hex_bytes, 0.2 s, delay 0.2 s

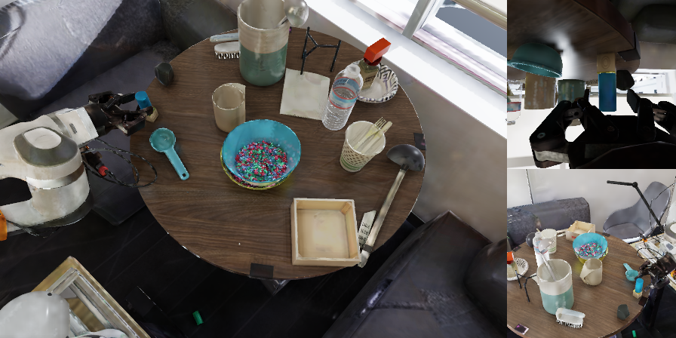R -275 665 510, 58 42 70, -77 0 64, 63. Camera 733, 1 90 44, 100 -1 0

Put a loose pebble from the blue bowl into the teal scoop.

72A7DE6B680A85E7EB46C
